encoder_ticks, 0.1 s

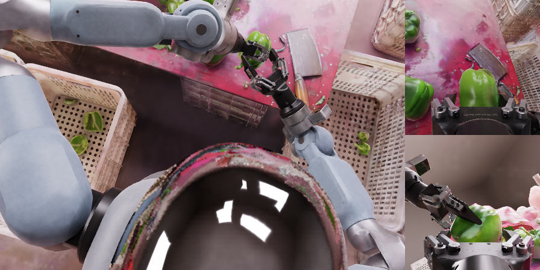R joints -43 63 -23 70 69 28 -43, 481 48 530, 52 80 30, 81 -35 -46, 91. L joints -20 -42 68 -111 -132 19 -45, 478 43 530, 37 -37 -85, -22 -92 31, 76. Camera 63 26 1431, 18 7 -98, 35 -94 0
1556,2769,1790,2848,2838,2371,1556,91,1820,1570,2826,781,548,2261,1539,76

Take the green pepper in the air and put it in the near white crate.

1556,2769,1790,2848,2838,2371,1556,85,1821,1569,2826,782,548,2261,1540,65
